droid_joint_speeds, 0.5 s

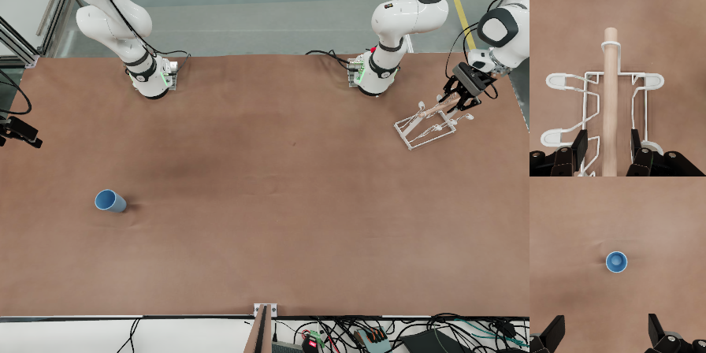R joints -1 0 -5 -90 -1 91 -1, 557 -579 490, 3 -2 -100, -7 -100 2, 88. L joints 4 -40 47 -165 19 129 98, 244 715 177, 10 -24 -96, -92 -39 0, 49. Camera 858 28 1057, -35 -2 -94, 0 100 -2

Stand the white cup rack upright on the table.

[0.00, 0.00, 0.00, 0.00, 0.00, 0.00, 0.00, 0.00, -0.02, -0.02, 0.02, 0.00, 0.02, 0.00, -0.01, 0.90]
